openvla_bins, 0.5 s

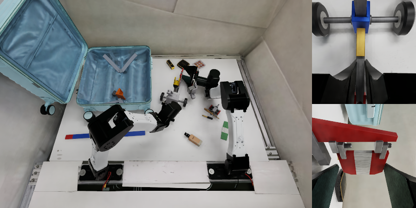R 174 -197 1024, -95 -27 17, -1 -51 -86, 81. L 79 37 931, 27 -41 87, 95 28 -16, 14. Camera 850, -1 -51 -86

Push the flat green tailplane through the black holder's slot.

157 129 113 100 130 142 218 128 128 128 128 128 128 0
